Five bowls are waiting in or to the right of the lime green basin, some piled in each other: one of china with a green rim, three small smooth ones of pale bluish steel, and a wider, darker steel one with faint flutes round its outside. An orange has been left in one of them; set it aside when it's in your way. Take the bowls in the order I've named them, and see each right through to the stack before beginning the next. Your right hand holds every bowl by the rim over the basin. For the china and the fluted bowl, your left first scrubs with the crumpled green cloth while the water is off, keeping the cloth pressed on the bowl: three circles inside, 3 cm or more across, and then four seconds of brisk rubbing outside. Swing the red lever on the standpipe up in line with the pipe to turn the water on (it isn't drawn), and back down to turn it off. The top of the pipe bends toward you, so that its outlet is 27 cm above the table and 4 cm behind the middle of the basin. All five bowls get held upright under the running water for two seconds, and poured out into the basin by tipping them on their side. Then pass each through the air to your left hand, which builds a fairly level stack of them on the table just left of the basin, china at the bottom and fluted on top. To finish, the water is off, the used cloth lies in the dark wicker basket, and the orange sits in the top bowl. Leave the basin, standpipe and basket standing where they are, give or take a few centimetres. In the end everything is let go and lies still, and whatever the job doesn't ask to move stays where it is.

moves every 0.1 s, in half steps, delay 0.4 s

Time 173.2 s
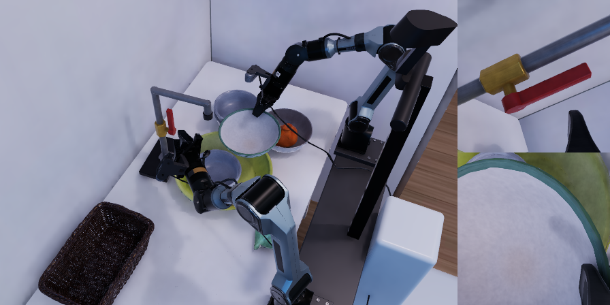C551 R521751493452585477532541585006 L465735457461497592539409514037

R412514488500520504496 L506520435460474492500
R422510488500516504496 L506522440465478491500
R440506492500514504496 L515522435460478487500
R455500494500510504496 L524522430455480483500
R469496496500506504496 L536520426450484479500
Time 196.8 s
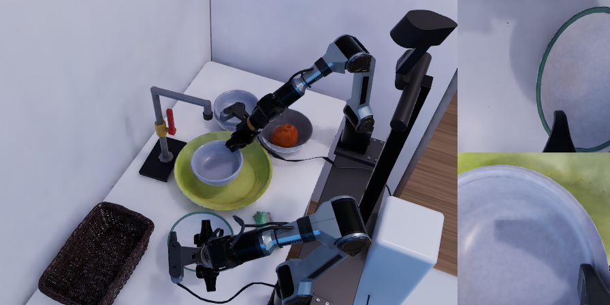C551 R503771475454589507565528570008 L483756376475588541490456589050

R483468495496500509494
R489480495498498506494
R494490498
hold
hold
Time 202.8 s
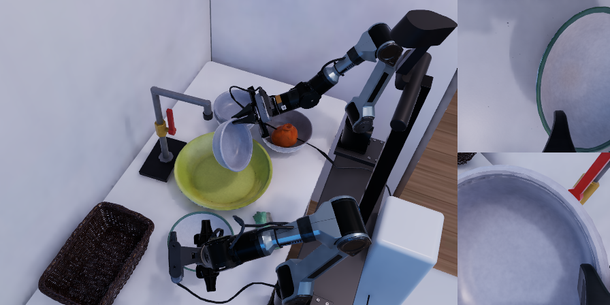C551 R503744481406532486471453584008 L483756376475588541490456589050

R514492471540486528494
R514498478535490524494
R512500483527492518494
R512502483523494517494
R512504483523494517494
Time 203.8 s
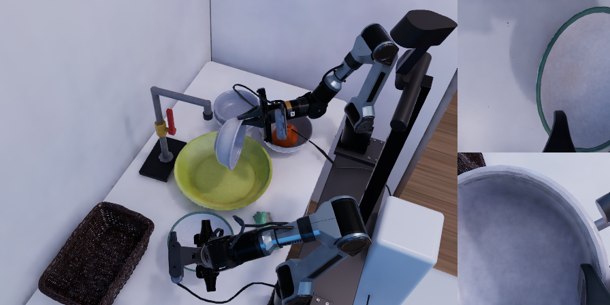C551 R507737473403504477486413547008 L483756376475588541490456589050

R504512495
R503514497
R503514497
R503512497
R503510497
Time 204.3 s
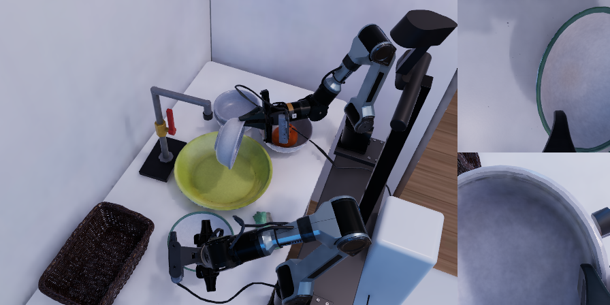C551 R508736471403500475490409540008 L483756376475588541490456589050

R503508497
R503504499
hold
hold
hold
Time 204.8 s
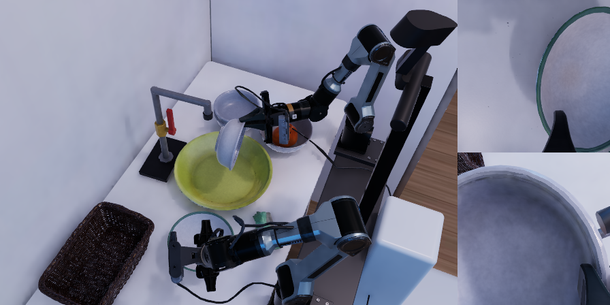C551 R508737471403501475489409540008 L483756376475588541490456589050

R497500501496502498494
R495502502492502494494
R491504505481502488494
R485508509472502479494
R481510509464504473494
R478506510460504472494
R479506508460506472494
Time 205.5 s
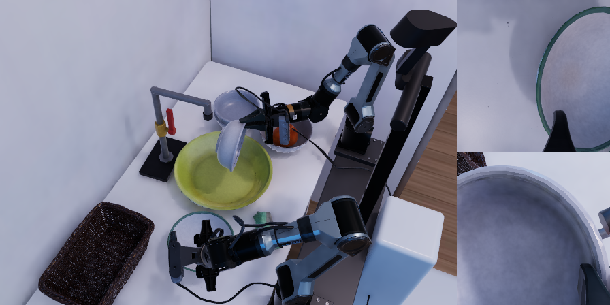C551 R509738471403502475487410542008 L483756376475588541490456589050

R481506509460506472494
R481508509461508470494
R483510510461510470494
R484510506461510468494
R486510507461512468494
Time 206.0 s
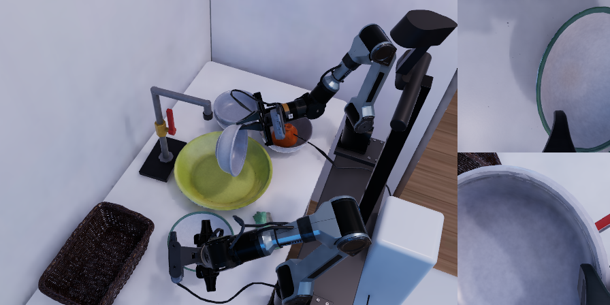C551 R506742472404515476473426562008 L483756376475588541490456589050

R489512506463514469494
R489512506463514469494
R491514505464516467494
R492514503464516467494
R497514503467518466494 L502498510500504500500
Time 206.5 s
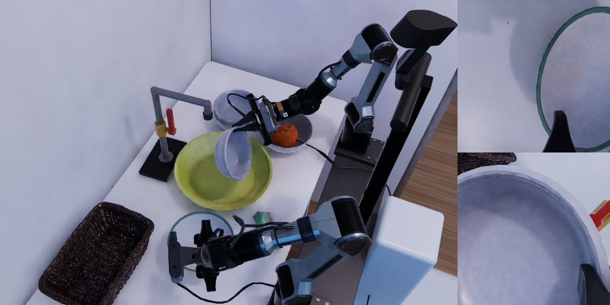C551 R503746473407529477465452580008 L483756376475588541490456589050

R497516501467520466494 L507494520498506499500
R500516500468522467494 L515486546496514498500
R501514498470522468494 L523480564494520498500
R502510496480514476494 L519484552494516498500
R503510497482516477494 L521482553495516496500
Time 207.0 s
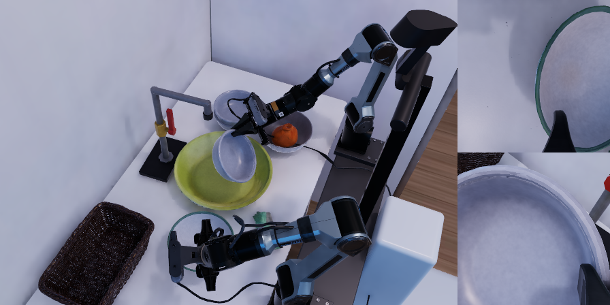C551 R503750473413545478467481592008 L483756377476588541492456590050

R504512495482516477494 L524480560495518496500
R505512493483516478494 L524480560494518498500
R505512493481520474494 L524482565493518497500
R508512492481520474494 L525482567493518495500
R508510492482520475494 L523486564493516495500
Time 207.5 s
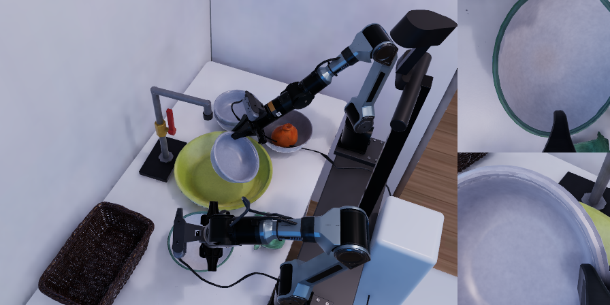C551 R503754473420557481478502597008 L488752390483590541504459591050

R510510491482522475494 L524486565493512495500
R511510489482524475494 L525484569493512497500
R510508491486522477494 L523486564493510497500
R512506492488522477494 L522486566492508499500
R512506492489524476494 L523484569492504499500
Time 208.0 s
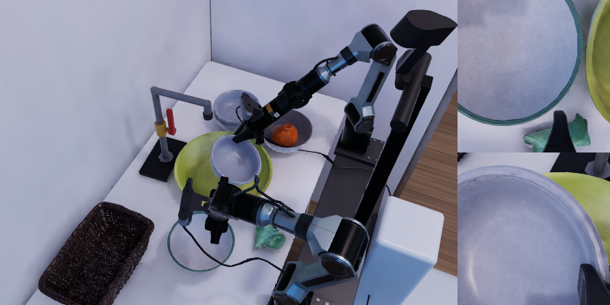C551 R505756471427566482490516598008 L493747402489591540515462591050

R512506492490524478494 L521486563494504499500
R511504494492524479494 L519488558
R513502495493522482494 L515492550
R511500496494520482494 L512494542496498500500
R510500498496516485494 L509496534
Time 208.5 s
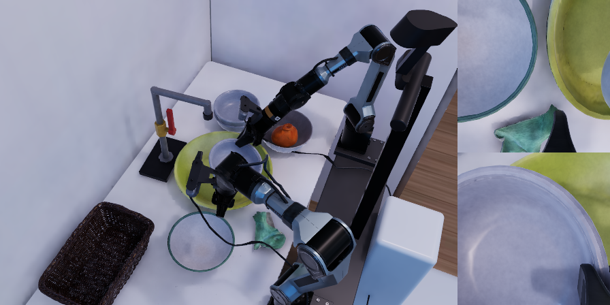C551 R507758469435574485508527596008 L498742417492592537522465591050

R507500499498514488494 L508500527
R510500498497514488494 L506502522497500503500
R509500495497518486494 L503502519
R511498496497518486494 L503502519
R511498496497520486494 L501500518
